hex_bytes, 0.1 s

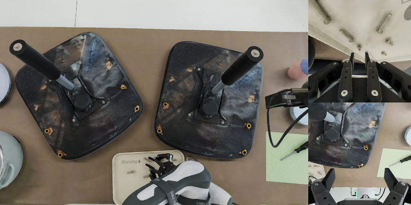R 361 530 75, 2 100 -5, 100 -2 1, 88. L -4 837 -119, -65 71 28, -40 -1 -92, 26. Camera 874, 1 99 15, 100 -1 0

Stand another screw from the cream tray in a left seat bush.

8008008008008008000008237FD81D800800800B4B
